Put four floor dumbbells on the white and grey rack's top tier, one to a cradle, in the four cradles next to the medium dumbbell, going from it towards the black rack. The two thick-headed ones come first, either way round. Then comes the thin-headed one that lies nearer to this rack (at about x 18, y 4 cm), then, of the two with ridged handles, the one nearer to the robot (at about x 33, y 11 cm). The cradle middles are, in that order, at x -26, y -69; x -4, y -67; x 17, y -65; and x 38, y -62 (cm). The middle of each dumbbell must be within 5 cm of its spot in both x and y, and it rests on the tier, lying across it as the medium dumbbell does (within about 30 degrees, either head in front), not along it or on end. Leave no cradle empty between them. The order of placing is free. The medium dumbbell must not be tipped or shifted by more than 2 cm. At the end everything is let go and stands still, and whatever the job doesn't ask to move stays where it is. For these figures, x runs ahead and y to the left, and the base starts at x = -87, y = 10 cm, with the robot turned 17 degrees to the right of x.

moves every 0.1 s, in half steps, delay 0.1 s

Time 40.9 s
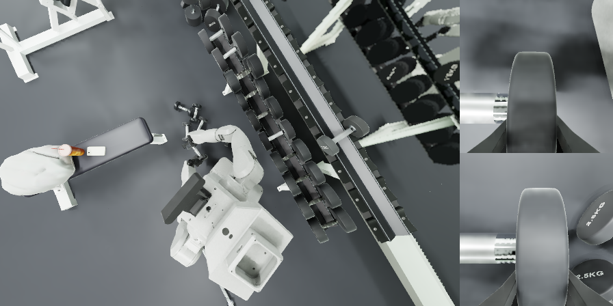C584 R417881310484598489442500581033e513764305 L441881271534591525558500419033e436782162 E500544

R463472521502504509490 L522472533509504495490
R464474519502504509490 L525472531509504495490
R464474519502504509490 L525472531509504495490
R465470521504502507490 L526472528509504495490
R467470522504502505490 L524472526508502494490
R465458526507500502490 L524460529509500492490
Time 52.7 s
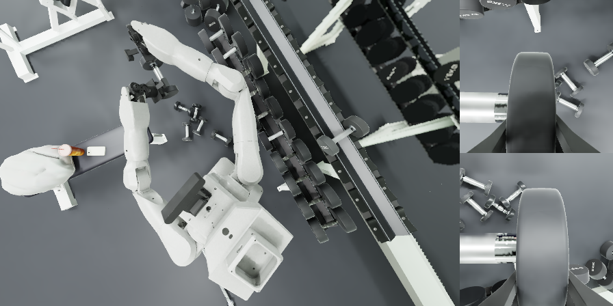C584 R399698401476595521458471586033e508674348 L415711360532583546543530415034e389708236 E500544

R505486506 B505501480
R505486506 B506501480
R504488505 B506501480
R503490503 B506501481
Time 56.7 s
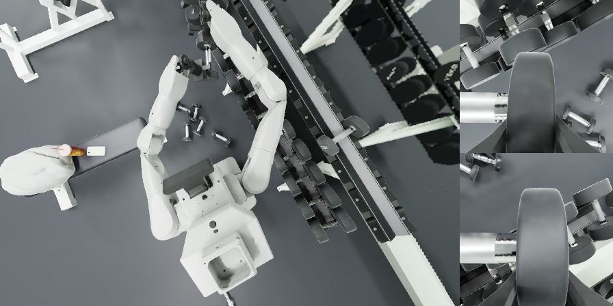C584 R477697430486595528494471595033e556674339 L476710386548583530506531405034e403708282 E500544

R504492502 B505502481
R504492502 B506502481
R504492502 B506501481
R502492501 B506501481
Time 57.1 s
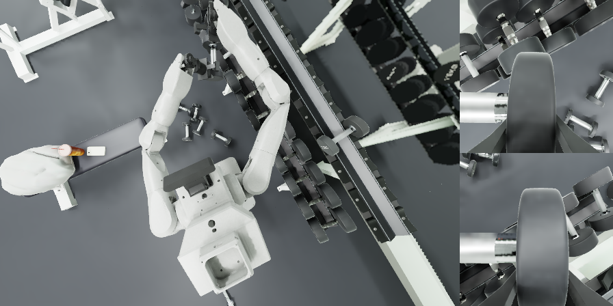C584 R485697431487595529498471596033e560674337 L482710387549583528503531405034e405708286 E500544

R502492501 B505501481
R504492502 B505501481
R504492502 B505501481
R504492502 B505502480
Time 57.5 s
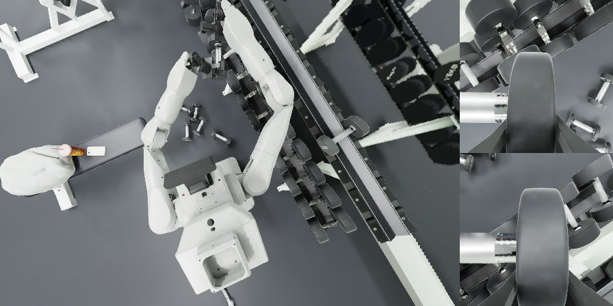C584 R493697432489595529502471596033e565674335 L489710388550583526499531405034e408708291 E500544

R504492501 B505502480
R504492501 B505502481
R504492501 B505501481
R502492501 B505501481
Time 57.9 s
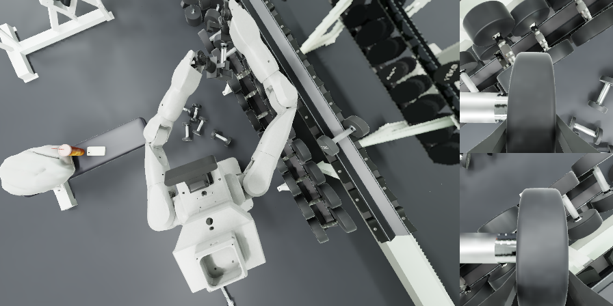C584 R502697432490595530506471595033e569674332 L496710389551583524495531405034e411708295 E500544

R502492501 B505501481
R504492501 B505501481
R504492501 B505502481
R504492501 B505502481
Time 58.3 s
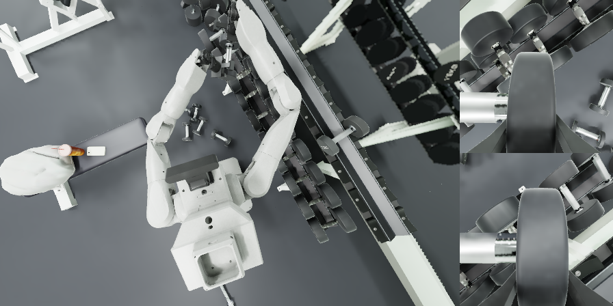C584 R511697432491595530510471595033e574674329 L503710389552583521491531405034e414708299 E500544

R504492501 B505502480
R504492501 B505501481
R504492501 B505501481
R504492501 B505501481
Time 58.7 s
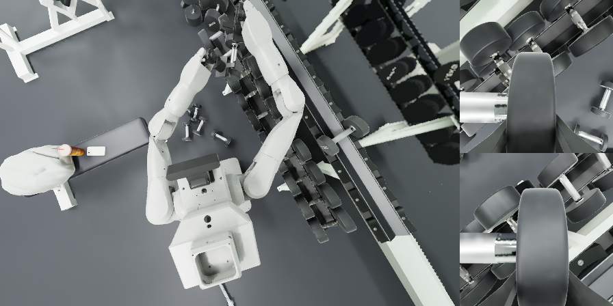C584 R519697432492595530514471595033e578674327 L510710390553583519487531406034e417708303 E500544

R504492501 B505502481
R504492501 B505502481
R504492501 B505502480
R504492501 B505501481
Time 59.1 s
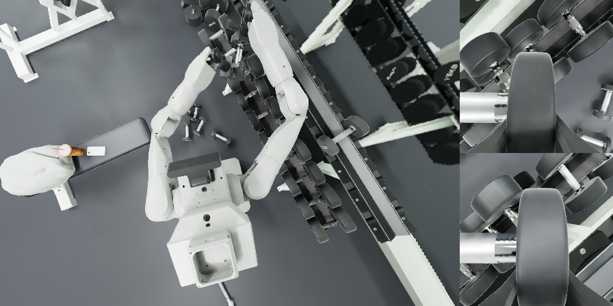C584 R528697432494595531518471594033e582674324 L516710389554583517483531406034e420708307 E500544

R504492501 B505501481
R504492501 B505501481
R502492500 B505502481
R502492500 B505502481
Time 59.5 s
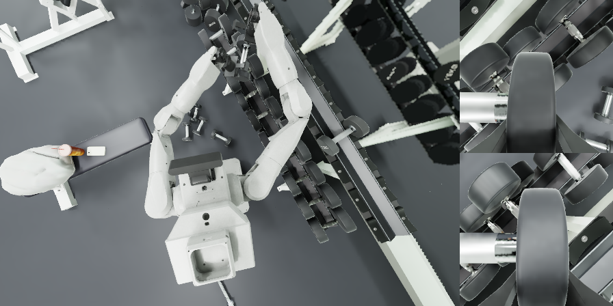C584 R536697431495595531521471593033e586674321 L523710389554583515479531407034e424708310 E500544

R504492501 B505502480
R504492501 B505502480
R504492501 B505501481
R504492501 B505501481
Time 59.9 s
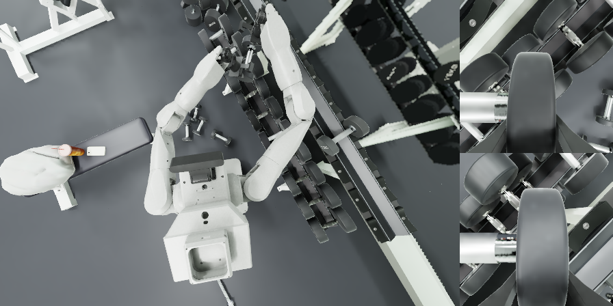C584 R543697430496595531525471592033e589674318 L529710388555583513476531408034e427708313 E500544

R504492501 B505501481
R504492501 B505502481
R504492500 B505502481
R504492500 B505502481
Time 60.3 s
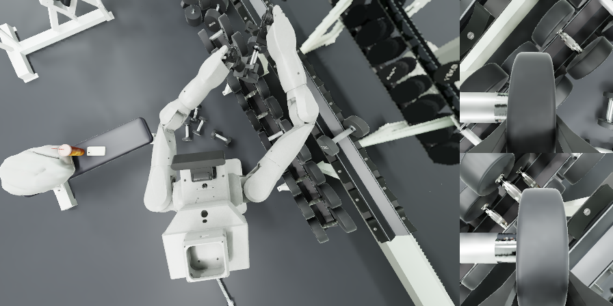C584 R551697428497595531528471591033e593674315 L535710387555583511472531409034e430708316 E500544

R504492500 B505501481
R504492500 B505501480
R504492500 B505501481
R504492500 B505502481
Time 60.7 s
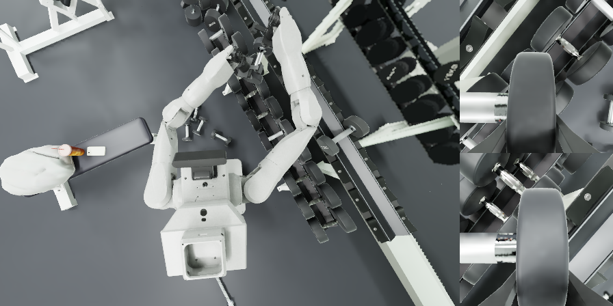C584 R560697426499595531532471590033e597674311 L542710386556583509469531410034e434708319 E500544

R504492500 B504502481
R504492500 B504502481
R504492500 B504501481
R504492500 B505501480
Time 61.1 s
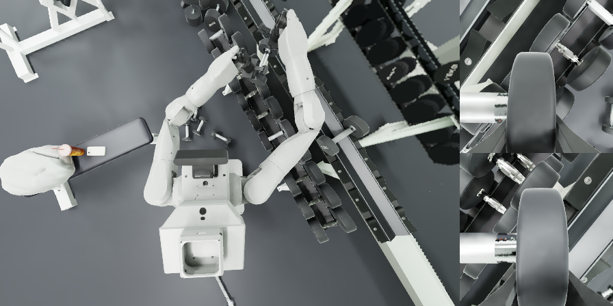C584 R569697424500595531536471589033e600674307 L549710385556583506464531412034e438708323 E500544

R502492500 B505501480
R504492500 B505501481
R504492500 B505501481
R504492500 B505501481
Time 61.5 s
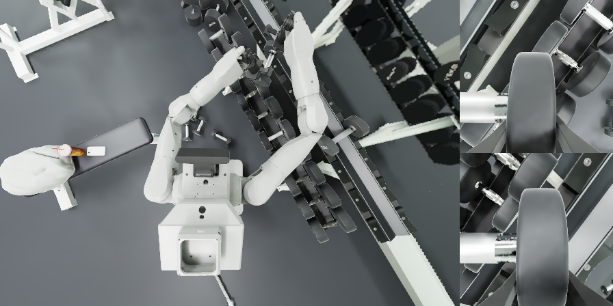C584 R576697421501595531539471587033e603674304 L555710383556583504461531413034e442708325 E500544

R504492500 B505501481
R504492500 B505501481
R504492500 B505501481
R504492500 B504501481
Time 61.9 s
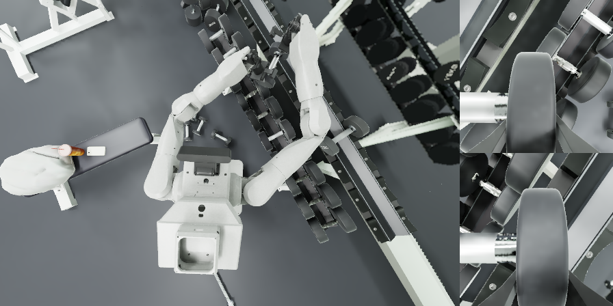C584 R584697418502595531543471585033e607674300 L562710381556583502457531415034e446708328 E500544

R504492500 B504501481
R504492500 B504501481
R504492500 B505501481
R502492500 B505501481
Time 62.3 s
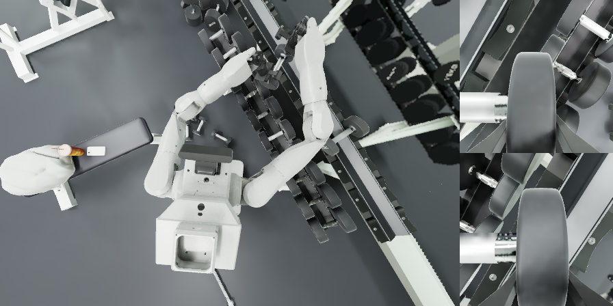C584 R591697415504595531546471584033e609674296 L567710379556583500454531416034e450708330 E500544

R504492500 B505501481
R504492500 B505501481
R504492500 B505500480
R504492499 B505500480
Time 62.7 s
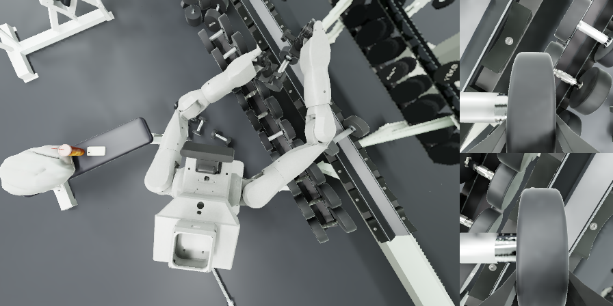C584 R599697412505595531550471582033e612674292 L573710376556583497451531418034e454708333 E500544

R504492499 B505500481
R504492499 B505500481
R504492499 B505500481
R504492499 B505500481
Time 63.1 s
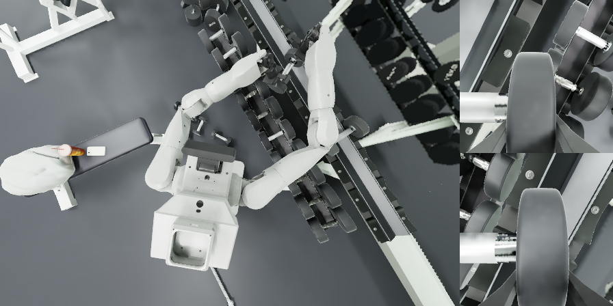C584 R606697408506595531553471580033e614674288 L579710374556583495448531420034e458708335 E500544

R504492499 B505499481
R504492499 B505499481
R504492499 B505499481
R504492499 B505499481
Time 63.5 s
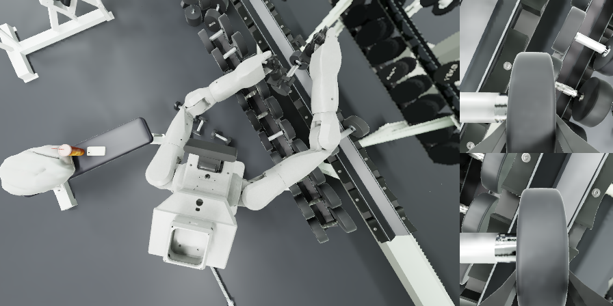C584 R614697404507595530556471577033e617674283 L586710370556583492444531423034e463708337 E500544

R504492499 B505499481
R504492499 B505499481
R504492499 B505500480
R504492499 B505500480
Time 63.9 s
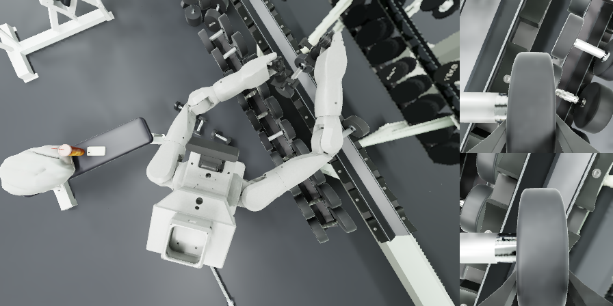C584 R620697400509595530559471575033e619674279 L591710368555583491442531425034e467708338 E500544

R504492499 B505500481
R504492499 B505499481
R504492499 B505499481
R504492499 B506499481
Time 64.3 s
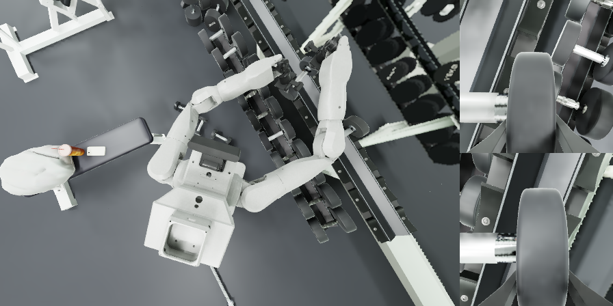C584 R628697394510595530562471572033e621674274 L597710364555583488438531427034e472708340 E500544

R504492499 B506499481
R504492499 B506499481
R504492499 B505500481
R504492499 B505500481
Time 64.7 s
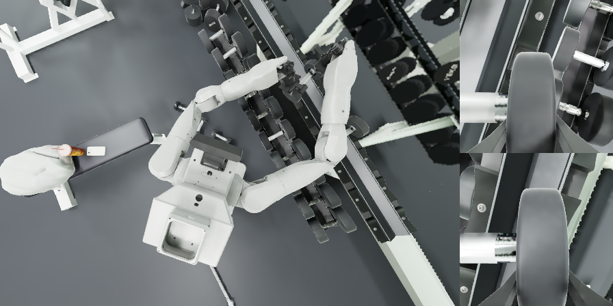C584 R634697390511595529565471570033e623674270 L602710360554583486436531430034e476708341 E500544

R504492499 B505500481
R504492499 B505499481
R504492499 B505499480
R504492499 B505499480
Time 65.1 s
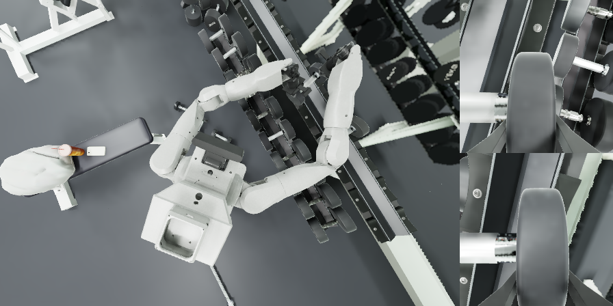C584 R641697384512595529568471567033e625674265 L608710356554583484433531433034e482708343 E500544

R504492499 B505500481
R504492498 B506500481
R504492498 B506500481
R504492498 B506499481
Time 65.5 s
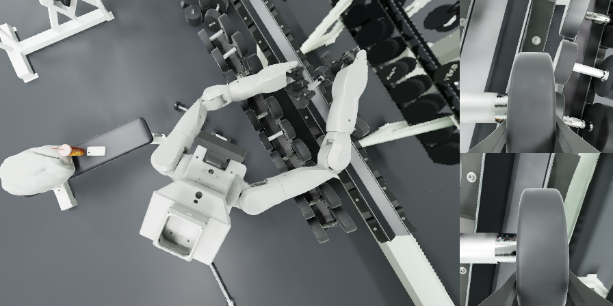C584 R648697379513595528571471564033e626674260 L613710352553583481430531435034e487708344 E500544

R504492498 B505499481
R504492498 B505499481
R504492498 B505500481
R504492498 B505500481
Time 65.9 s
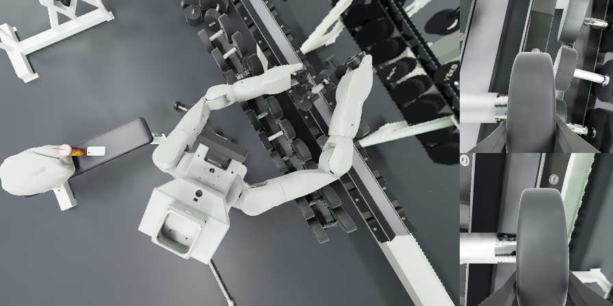C584 R654697373515595528573471561033e627674255 L618710348552583479427531438034e491708344 E500544

R504492498 B506500481
R504492498 B506499481
R504492498 B506499480
R504492498 B505499481
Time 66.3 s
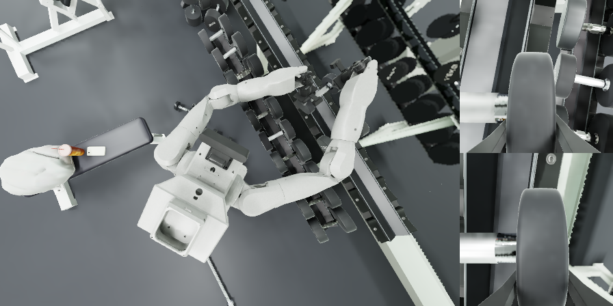C584 R659697368516595527575471559033e628674251 L622710344552583478425531441034e495708345 E500544

R504492498 B505500481
R503492498 B505500481
R503492498 B505500481
R503492498 B506500481
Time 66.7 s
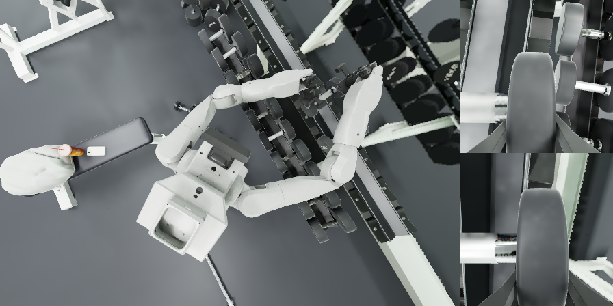C584 R664697362517595527578471556033e629674246 L627710339551583475423531444034e500708345 E500544

R503492498 B506500480
R503492498 B506500480
R503492498 B504499486
R503492498 B503499492
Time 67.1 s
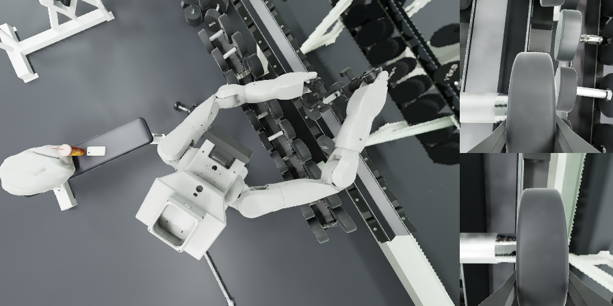C584 R670697355518595526580471553033e630674242 L632710334550583473421531447034e505708346 E500544

R503492498
R503492498
R504492499
R504492499
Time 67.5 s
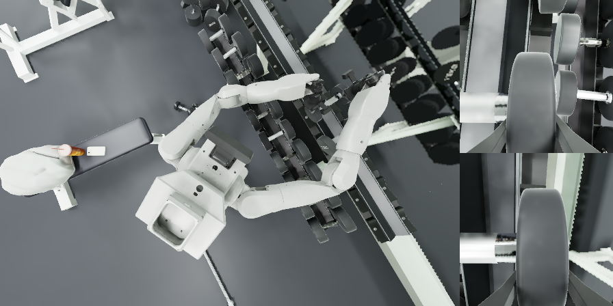C584 R671697354518595526580471552033e630674240 L633710333549583473420530448034e506708345 E500544

R503498498500502500490 L499504498498502501490
R502504496 L499510496
R505516497 L503520493
R508526494 L505530489497502502490
R511538495500502500490 L508538490e499506498
R512542497 L509544489e499506498
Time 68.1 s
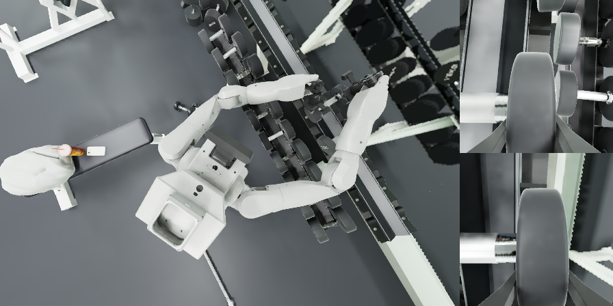C584 R672702353518595525581471551033e631676239 L634716332549582472420530448034e506710345 E500544

R513542501 L509540492
R511538505501502502490e500508500 L509536496497502502490
R514532507e500504500 L512532497
R514526507 L512530497
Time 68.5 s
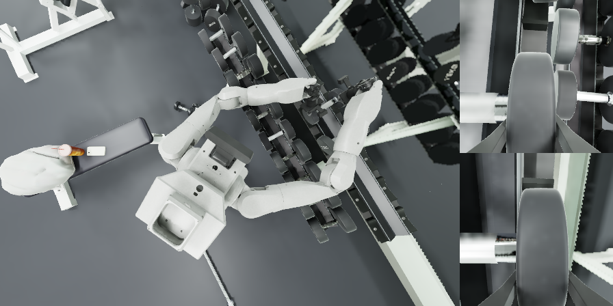C584 R674710353517595525582472551033e631679239 L635722333548583471419529449034e506711344 E500544

R507532500499502498490 L504536495498500504490
R502542496497502502490 L498546497497500507490
R499556491492502503490 L489558498498500511490
R494564484489500505490 L484566498497498514490e492508503
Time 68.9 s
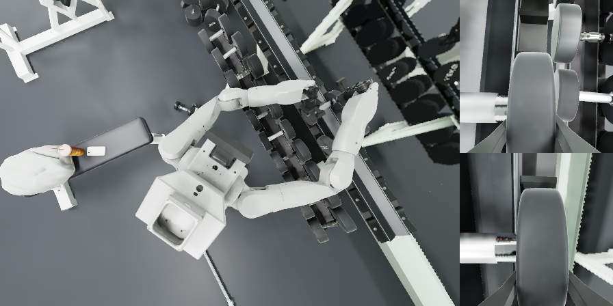C584 R674715353517596524582473551033e631680239 L635727333547583471419528449034e506713344 E500544

R496560483489500505490 L483564500498498516490e493504504
R495566482487502506490 L481568503497498517490
R493564483487500506490 L481568501498498516490
R493564483489500505490 L481566501498498516490
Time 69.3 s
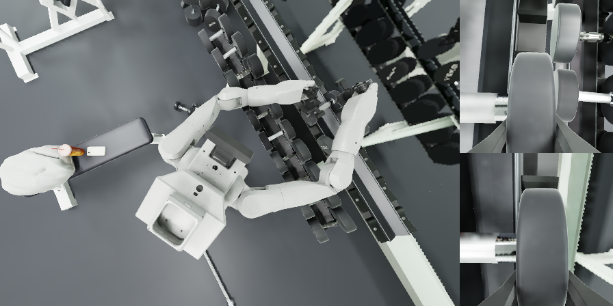C584 R674715353517596524582473551033e631680239 L635727333547583470418528449034e506712344 E500544

R493562483489500505490 L481566501498498516490
R495564482489500505490 L483566500498498516490
R493564483489500505490 L481566501498498516490
R493562483489500505490 L481566501498498516490
R493558486489500505490 L483558500497498514490
R494550487491500504490 L486550500498498511490
R494546487491500504490 L486550500499498513490
R495544486491500504490 L486546500498498511490
R497542488492500503490 L486544500498498511490
R497526492495502503526 L489528498498500508526
R495510496498502504526 L489512495497502507526
R492500491498502504523 L485502496497502507524
R489484491497500502505 L480490499499500506506
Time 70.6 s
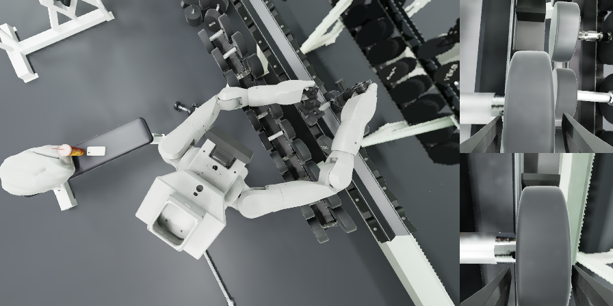C584 R674716353516596523582474550057e631680239 L635728333545584470418526450057e505711345 E500544

R483458485 L472466505
R482434481 L463446510
R447438471504486507500 L438456508501504504500
R414454462512470511500 L413474500502510503500
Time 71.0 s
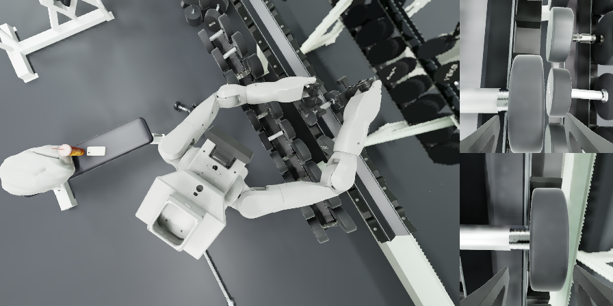C584 R665702351513595528579473556057e632678232 L627714332546584470417528452057e500709350 E500544

R383488448520470518500 L395520494504510507500
R380520441522478519500 L391560496507508507500e405530549
R375548440522484522500 L391590489508508509500e403540542
R370560440520488523500 L391594489508508509500
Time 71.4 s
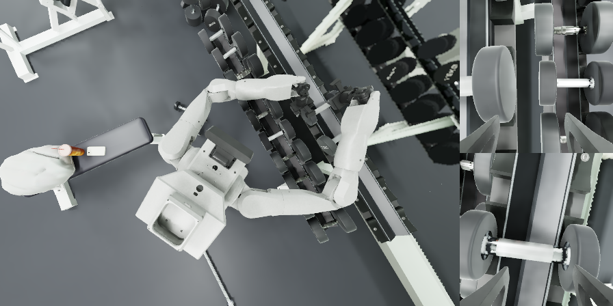C584 R644699344498589545572470562057e635682217 L611720329543586472414530459057e487711357 E500544

R368568444519492521515 L394594489508510509515
R367570445519494521515 L395600491510510508515
R362578446519496521509 L396610493508510509509
R357588442519496521500e483544403 L393616492508510512500
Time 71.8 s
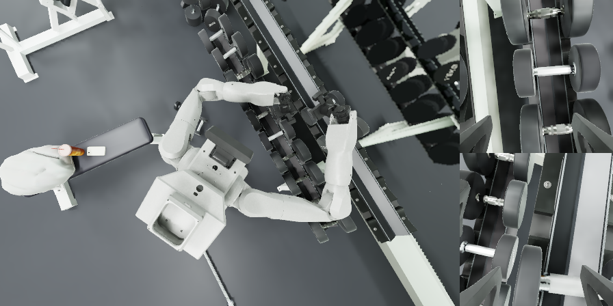C584 R620707336486578560573467560071e634691199 L590736326540588476411532469071e468720362 E500544

R350600442519500521500e481542404 L395618494508510512500
R345610438517502522500e479538408 L396618495507510510500
R348618439516504523500e476538417 L396620495507512510500
R348626439514506524500e475540427 L396624495506512513500
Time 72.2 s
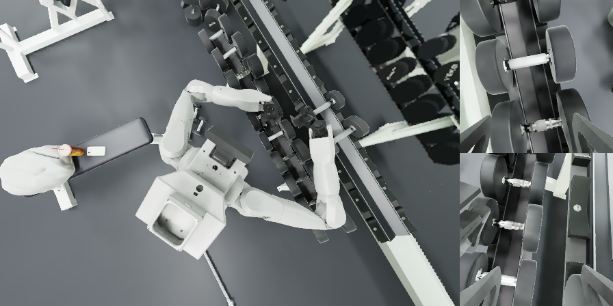C584 R601719331481570569577467555071e632697189 L575753325537590478408532478071e453726363 E500544

R350638442511510524500e476546439 L397626497505512514500
R346648440511512524500e474552450 L400624498503512512500
R347658441508516523500e472564461 L400626502503514512500
R349668440504518524500e469576472 L399628500505514514500
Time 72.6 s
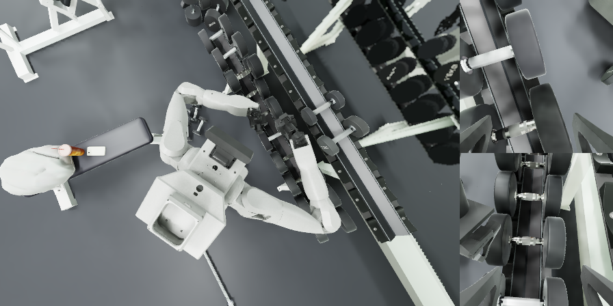C584 R584734326480561577582468547071e629704182 L559773324532592479405530489071e437731361 E500544

R354676441501520523500e466588482 L403628503503512515500e426534473
R381640452499516520500e472574490 L435584500501506512500e454528478
R382642454497516521500e468586495 L435588496499508513500
R409606462497510517500e473564496 L456560499501506509500
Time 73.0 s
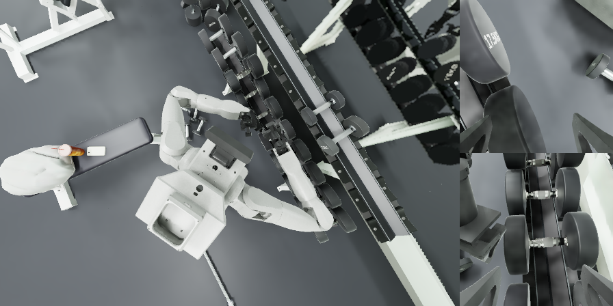C584 R569754321484558580589473537071e625714179 L547790324526594478403526496071e426735358 E500544

R416614465496512515500e468574500 L440576504499508510500
R418624468493514514500 L424606505500510514500
R437592475492508513500 L432588502500508514500
R438598476491510511500 L432590502500508514500
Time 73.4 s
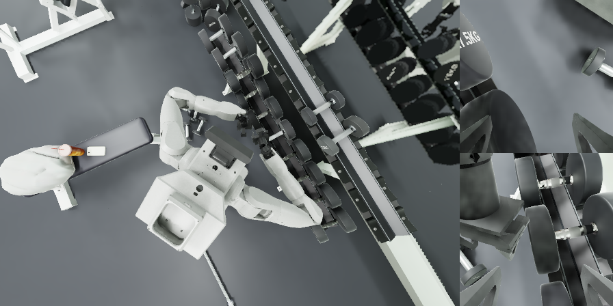C584 R556776316488558581594482527071e618728180 L537805325520595477402522503071e421737355 E500544

R446606481494516509500 L431598505501512512500
R435634479491520511500 L421618512500514514500e466524475
R416654468483518518500e422602499 L407628509498514518500e465528470
R430646475484520516500e416600496 L408628504498514518500
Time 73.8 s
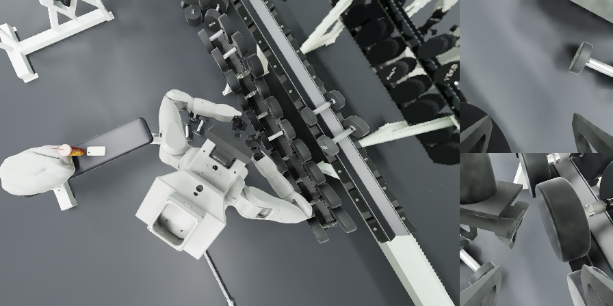C584 R548798313497561579598487514071e608743181 L527824329514596476403518514071e417739352 E500544

R439650478486524514500e410596498 L415620506498514518500
R440664475483526514500e405594501 L423614511500514517500
R432662474481524515500 L427614513498514516500
R437652478481524515500 L427612510497514517500
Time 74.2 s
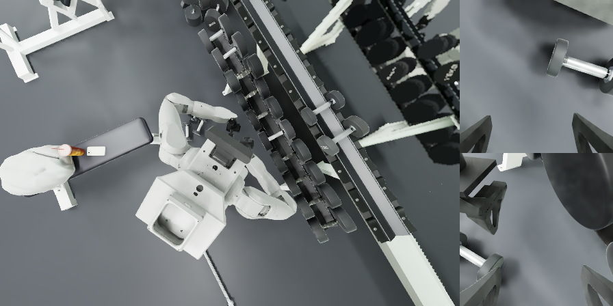C584 R542823311506567574600493498071e594757182 L517841332506596474403512522071e416743349 E500544

R450644483481526515500 L426614509498514518500
R458642487480526513500e395568508 L429610509497516517500e511542466
R459642486480526513500e386564509 L433608509497516517500e515546461
R455650480478526515500 L430610504495514518500
